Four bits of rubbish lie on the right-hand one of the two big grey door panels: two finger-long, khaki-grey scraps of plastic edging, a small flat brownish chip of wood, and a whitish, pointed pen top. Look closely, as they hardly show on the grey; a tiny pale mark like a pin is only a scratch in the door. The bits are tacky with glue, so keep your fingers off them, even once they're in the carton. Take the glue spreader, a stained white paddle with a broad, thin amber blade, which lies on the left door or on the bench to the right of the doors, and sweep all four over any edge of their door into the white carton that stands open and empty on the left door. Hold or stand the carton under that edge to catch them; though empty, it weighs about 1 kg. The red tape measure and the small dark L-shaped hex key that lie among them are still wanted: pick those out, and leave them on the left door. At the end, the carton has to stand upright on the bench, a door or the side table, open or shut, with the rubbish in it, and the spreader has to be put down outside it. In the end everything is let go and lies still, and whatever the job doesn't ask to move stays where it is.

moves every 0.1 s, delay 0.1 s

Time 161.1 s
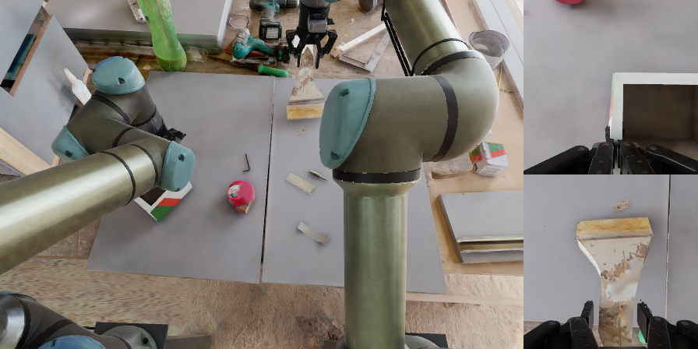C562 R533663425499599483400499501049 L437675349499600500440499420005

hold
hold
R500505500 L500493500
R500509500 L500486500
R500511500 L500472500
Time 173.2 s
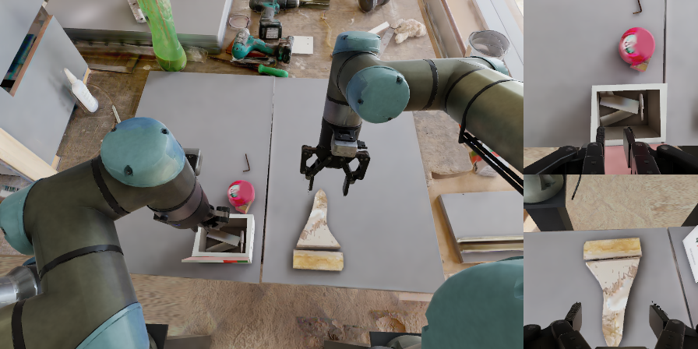C562 R536659321493588453401500513073 L469646299503600505600497493022

L503492501
L502497500
hold
hold
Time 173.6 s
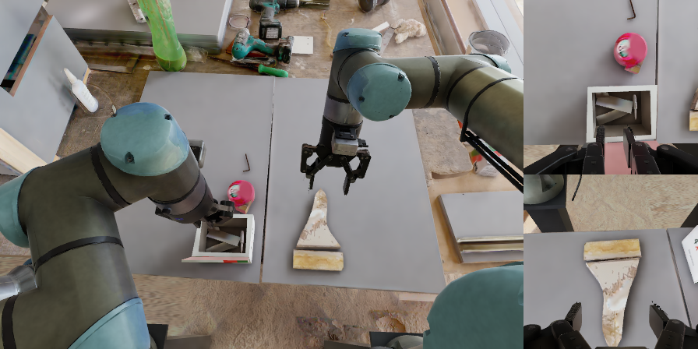C562 R536659321493588453401500513073 L471643299503600505600497493022

hold
hold
hold
hold
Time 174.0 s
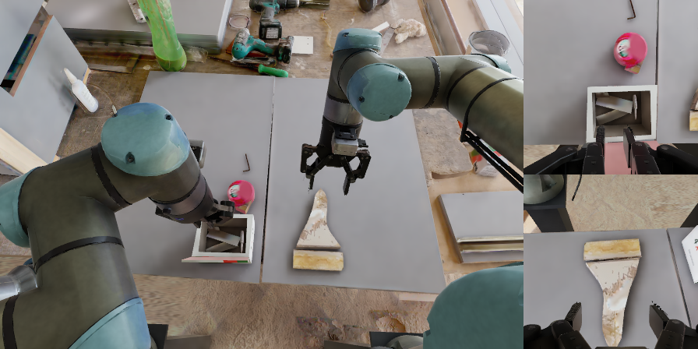C562 R536659321493588453401500513073 L471643299503600505600498493022

hold
hold
hold
hold
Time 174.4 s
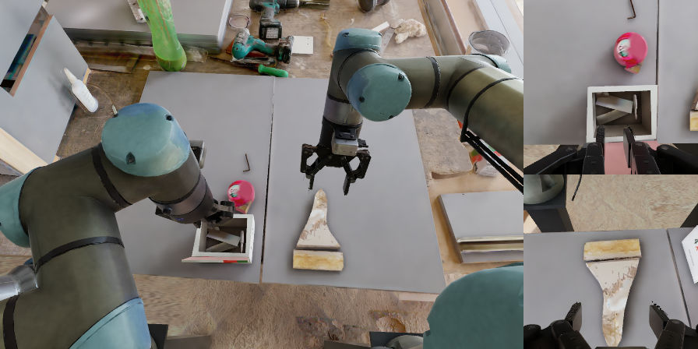C562 R536659321493588453401500513073 L471643299503600505600498493022

hold
hold
hold
hold
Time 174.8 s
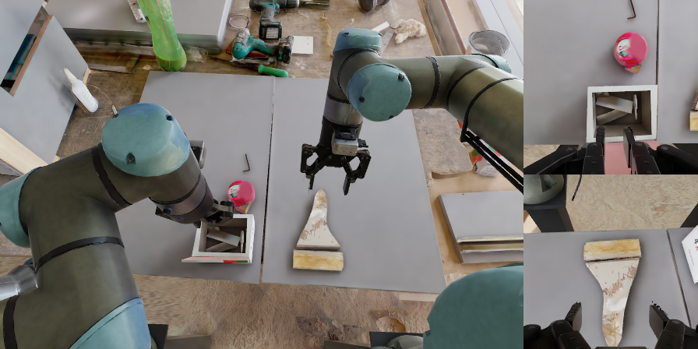C562 R536659321493588453401500513073 L471643299503600505600498493022

done
